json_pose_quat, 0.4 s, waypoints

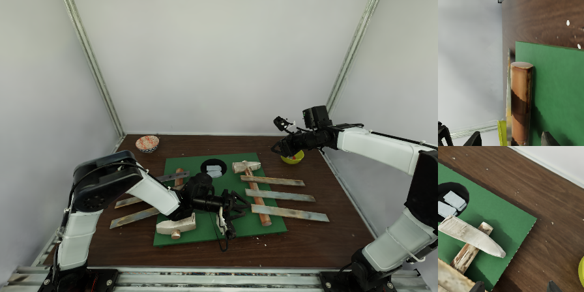R 413 -229 193, 56 49 -67, 66 -75 0, 46. L 201 -87 84, 0 -96 -27, -2 27 -96, 46. Camera -167 7 665, 77 0 -63, 1 -100 1
{"right": {"position": [0.413, -0.229, 0.193], "rotation": [0.143, -0.854, -0.323, -0.382], "gripper": 0.046}, "left": {"position": [0.201, -0.087, 0.084], "rotation": [0.009, 0.008, -0.796, 0.606], "gripper": 0.046}}

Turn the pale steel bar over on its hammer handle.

{"left": {"position": [0.208, -0.107, 0.086], "rotation": [-0.010, 0.014, -0.787, 0.617]}}
